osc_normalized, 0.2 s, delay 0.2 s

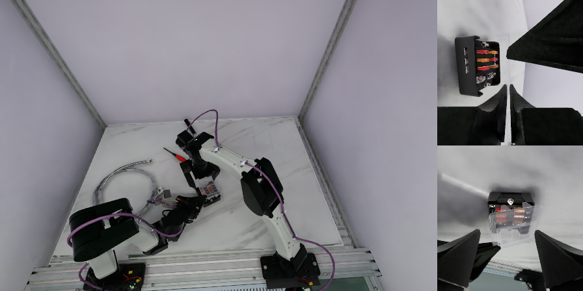R 314 -7 93, 13 8 -99, 42 -91 -2, 84. L 250 -3 75, 89 -39 -22, 12 -27 95, 5. Camera -91 -61 842, 62 -2 -78, -5 -100 -1

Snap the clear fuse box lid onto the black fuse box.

[0.007, 0.007, 0.001, 0.001, -0.010, 0.001, -1.00, -0.001, 0.000, -0.001, 0.000, 0.000, 0.000, 1.00]
